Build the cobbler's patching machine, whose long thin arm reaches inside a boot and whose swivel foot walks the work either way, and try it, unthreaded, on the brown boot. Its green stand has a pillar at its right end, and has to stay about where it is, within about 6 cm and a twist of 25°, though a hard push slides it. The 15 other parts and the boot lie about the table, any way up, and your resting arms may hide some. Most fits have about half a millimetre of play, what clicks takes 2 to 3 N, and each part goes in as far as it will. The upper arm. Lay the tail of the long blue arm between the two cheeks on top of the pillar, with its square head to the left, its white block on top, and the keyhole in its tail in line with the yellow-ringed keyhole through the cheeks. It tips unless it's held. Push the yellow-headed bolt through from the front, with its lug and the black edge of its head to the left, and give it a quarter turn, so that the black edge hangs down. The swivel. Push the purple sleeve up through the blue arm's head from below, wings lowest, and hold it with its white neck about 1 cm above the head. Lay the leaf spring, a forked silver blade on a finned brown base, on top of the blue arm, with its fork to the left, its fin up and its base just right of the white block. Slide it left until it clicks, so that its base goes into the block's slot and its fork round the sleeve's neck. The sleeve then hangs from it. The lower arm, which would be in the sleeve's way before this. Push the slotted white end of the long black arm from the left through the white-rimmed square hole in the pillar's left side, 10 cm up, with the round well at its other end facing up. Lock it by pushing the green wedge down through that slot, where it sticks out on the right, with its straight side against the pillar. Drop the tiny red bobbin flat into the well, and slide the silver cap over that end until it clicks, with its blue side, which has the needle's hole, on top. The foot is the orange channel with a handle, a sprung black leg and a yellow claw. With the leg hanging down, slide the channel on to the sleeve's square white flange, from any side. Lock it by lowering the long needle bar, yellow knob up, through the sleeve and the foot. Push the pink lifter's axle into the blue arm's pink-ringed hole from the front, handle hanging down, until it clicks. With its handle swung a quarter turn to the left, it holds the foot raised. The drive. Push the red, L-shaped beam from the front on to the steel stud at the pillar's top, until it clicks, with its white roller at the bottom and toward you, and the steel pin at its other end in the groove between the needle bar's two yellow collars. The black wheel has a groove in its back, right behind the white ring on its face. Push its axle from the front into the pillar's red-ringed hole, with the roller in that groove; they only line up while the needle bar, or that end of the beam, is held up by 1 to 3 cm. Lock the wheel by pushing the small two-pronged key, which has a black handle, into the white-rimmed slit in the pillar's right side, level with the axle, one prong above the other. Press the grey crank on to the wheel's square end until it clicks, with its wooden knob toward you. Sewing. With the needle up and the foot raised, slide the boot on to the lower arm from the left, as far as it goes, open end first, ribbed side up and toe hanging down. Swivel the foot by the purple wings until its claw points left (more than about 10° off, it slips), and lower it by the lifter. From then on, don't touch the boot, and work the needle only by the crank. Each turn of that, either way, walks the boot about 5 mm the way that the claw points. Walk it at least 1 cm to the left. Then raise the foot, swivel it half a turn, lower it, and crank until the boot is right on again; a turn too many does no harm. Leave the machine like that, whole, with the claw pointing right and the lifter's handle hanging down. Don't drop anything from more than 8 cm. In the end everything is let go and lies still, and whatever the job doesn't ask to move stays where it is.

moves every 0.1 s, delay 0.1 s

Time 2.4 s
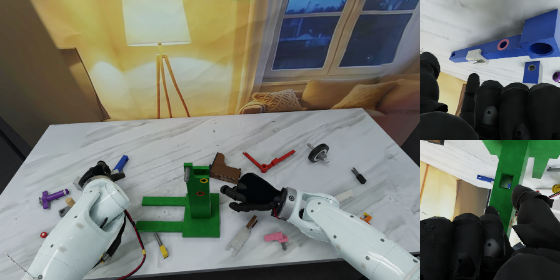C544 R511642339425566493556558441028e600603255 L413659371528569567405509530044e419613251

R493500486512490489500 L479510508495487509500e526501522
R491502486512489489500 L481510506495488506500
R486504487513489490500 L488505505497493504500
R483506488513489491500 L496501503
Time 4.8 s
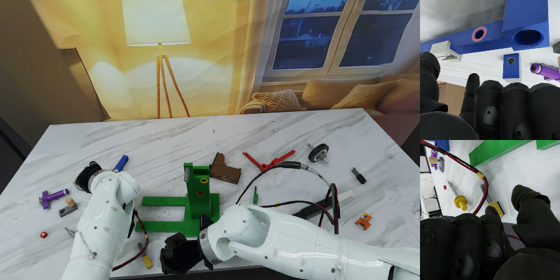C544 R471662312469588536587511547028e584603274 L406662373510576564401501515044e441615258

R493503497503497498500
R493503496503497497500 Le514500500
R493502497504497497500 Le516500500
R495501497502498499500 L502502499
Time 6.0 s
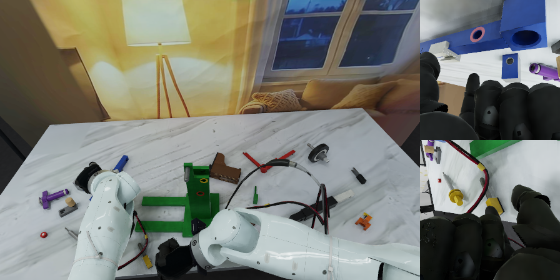C544 R467663310470587540585505552028e579604277 L405662373510576564401500515044e445615259

R486499494498498498500 L500506506501501500500
R472497488496496497500 L501512512
R475495489497496499500 L501511508
R481497492497497499500 L502509508
R482500492496497497500 L501510509500501500500
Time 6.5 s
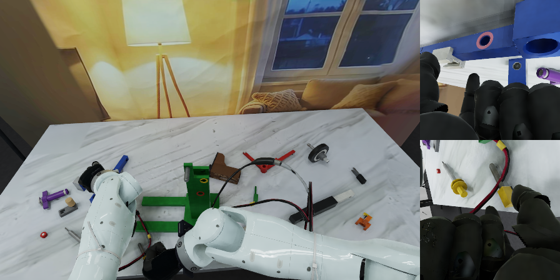C544 R460663306471589535583505556028e574604279 L405666376510575565401500516044e445613262

R484498494498498498500 L502511509
R494499498 L502511508e507491515
L502505508500500500488e508492513
L503501507500499499488
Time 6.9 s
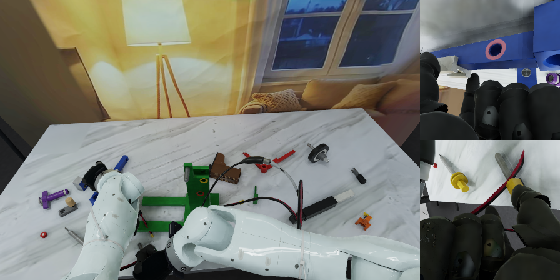C544 R456662304473591532582504557028e570604280 L406669380511575565401499517041e446611267

L500498505500499500488
L500499503500500500494
L500500501500500500473
L499500500500500500476
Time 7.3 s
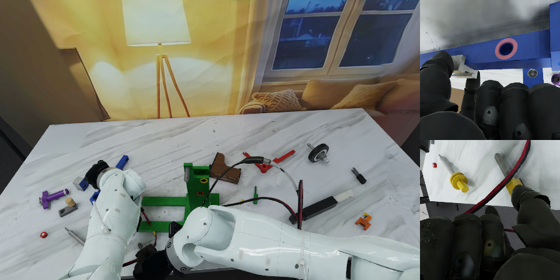C544 R456662304473591532582504557028e570604280 L407669382511575565401500517027e447609270

L499500499500500500476
L499500499500500500476
hold
L499485500
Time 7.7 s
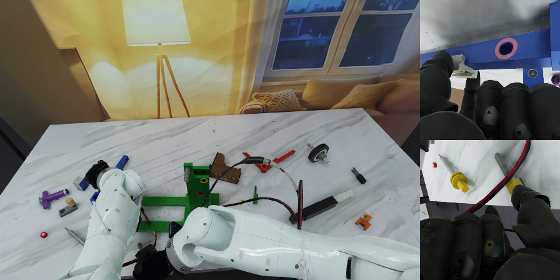C544 R456662304473591532582504557028e570604280 L407669382511575565401500517027e447610269

L500470500
L499472502
L506475498501504501490
L513473492500508500490
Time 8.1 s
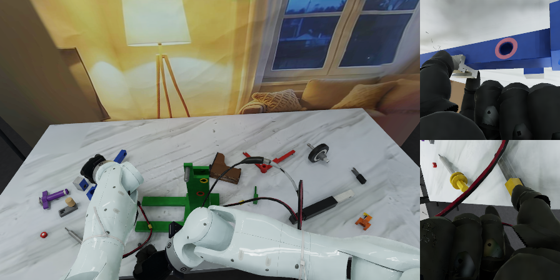C544 R456662304473591532582504557028e570604280 L407661382512576564402501517027e447611266

L516467492502510500490
L518469490502512501490e498511475
L520471488501513501490e497509476
L522472487501513499490
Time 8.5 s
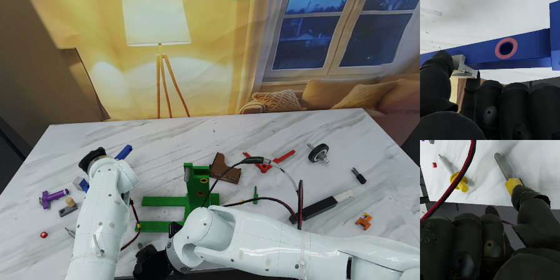C544 R456662304473591532582504557028e570604280 L414649378522575562405501532027e445616257

L513482493501508500490
L513482493501508500490
L519478490500511500490
L522470489501513500490
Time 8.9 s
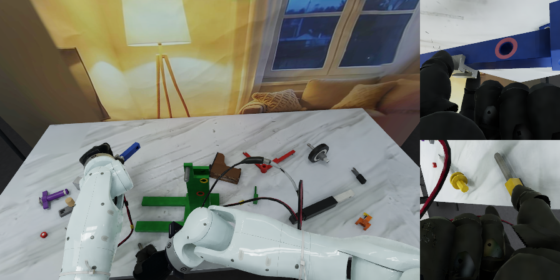C544 R456662304473591532582504557028e570604280 L422640375532575558412502547027e443618251

L513482493501508500490
L513482493501508500490
L519478490501512500490
L522470489502514500490
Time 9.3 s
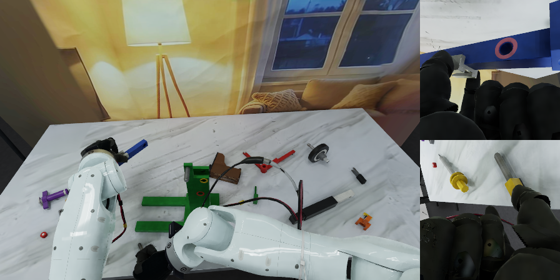C544 R456662304473591532582504557028e570604280 L429632372541574553420501560027e440618247

L513482492501508500490
L513482493501508500490
L519478490500511499490
L522470489501513499490
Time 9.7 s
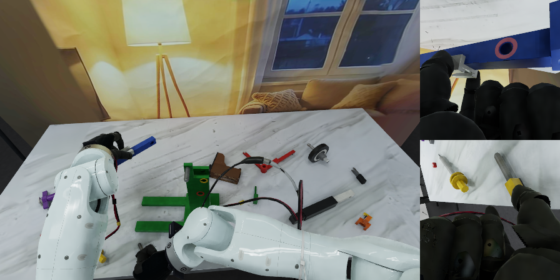C544 R456662304473591532582504557028e570604280 L436624368549573547429502571027e437619245

L513481493501508500490
L514483492501509500490
L522481488500513500490
L521479488501513500490
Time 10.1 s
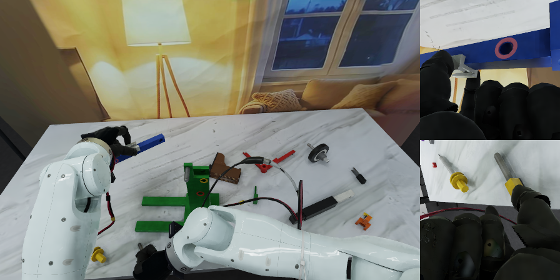C544 R456662304473591532582504557028e570604280 L443616365556573539441502581027e434618244

L523482486501514500490
L526484483501516499490
L519489487501512500490e488498497
L518495486501512500490e487498495
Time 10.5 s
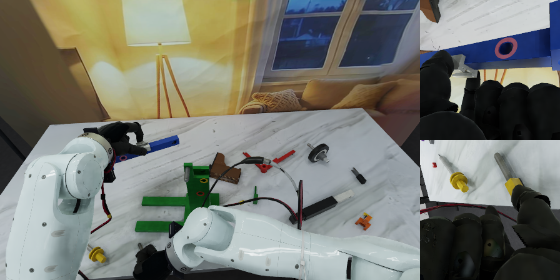C544 R456662304473591532582504557028e570604280 L452610360563572529457502590027e431618244

L525497482501516500490
L519498486501512500490
L516499487500510500490
L518500486500511499490
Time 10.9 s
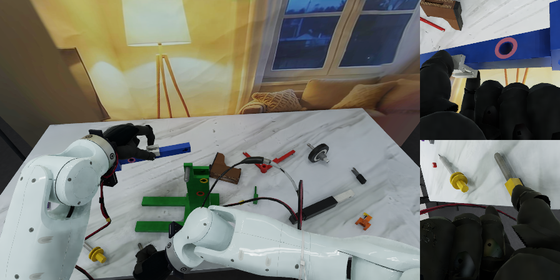C544 R456662304473591532582504557028e570604280 L461609354568571517475501597027e427617242

L517501487501511499490
L513501490501509500490
L511501492500507500490
L510500493500505500490
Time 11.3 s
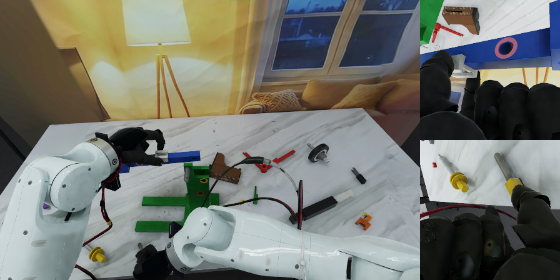C544 R456662304473591532582504557028e570604280 L467609350570571508488500599027e426617241

L508500494500505500490
L507500494500505500490
L506501495500504500490
L507501495500504500490
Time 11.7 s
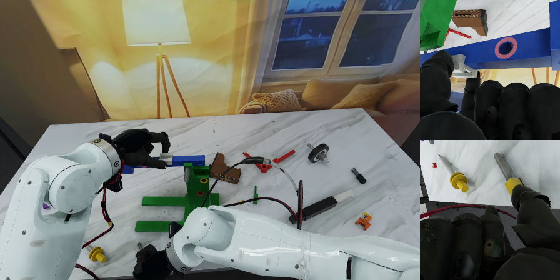C544 R456662304473591532582504557028e570604280 L470609348571571504494500600027e426617241

L507501495500504500490
L504500497
hold
hold
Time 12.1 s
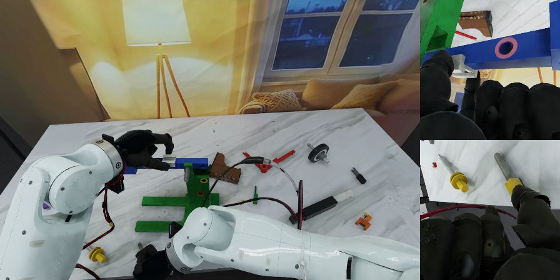C544 R456662304473591532582504557028e570604280 L471609347571571502497500600027e425617241

hold
L501503496
L501506493499500500490
L501507493
L501504496
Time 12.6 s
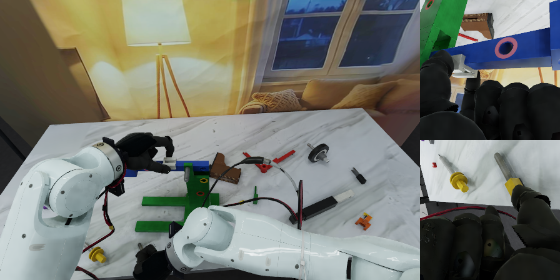C544 R456662304473591532582504557028e570604280 L472611346571571501498501600027e425617240

L501504498
L500506499
L500505499
L500506500
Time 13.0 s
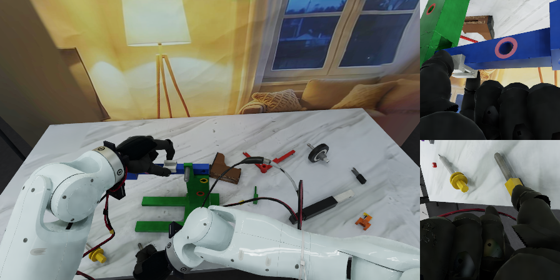C544 R456662304473591532582504557028e570604280 L472613345571571501498501600027e425617238

L500506500
L500505500
L500502500
hold
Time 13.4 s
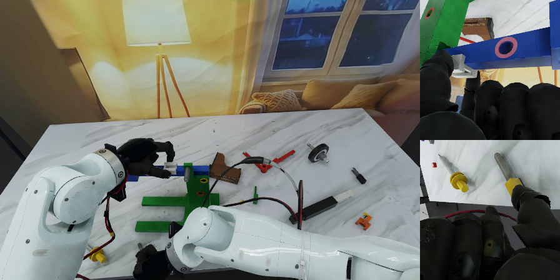C544 R456662304473591532582504557028e570604280 L472614345571571501498501600027e425617237

hold
L501503500
L501506500499500501490
L500507500
L500507500500500501490
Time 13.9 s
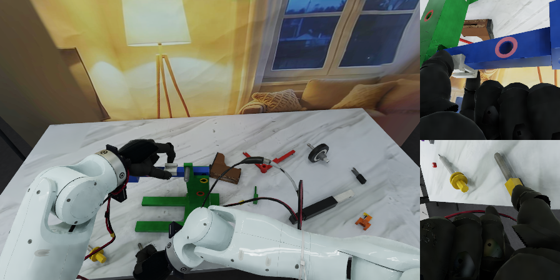C544 R456662304473591532582504557028e570604280 L472616345570571500498502600027e425617237

L500507500
L500507499500500501490
L500504499
hold
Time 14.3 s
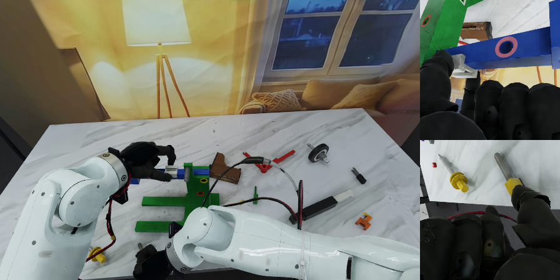C544 R456662304473591532582504557028e570604280 L472618345569572501498501600026e425618236

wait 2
R498507503500499501500
R497515506
R496518507
R495516506
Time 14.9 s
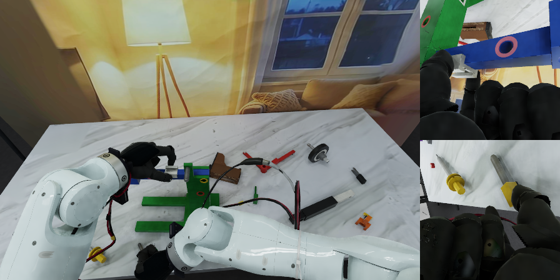C544 R455666306472590532582505558028e568605280 L472618345569572501498501600026e425618236

R495513505
R496512505
R498509501500499500488
R500507498500499500488
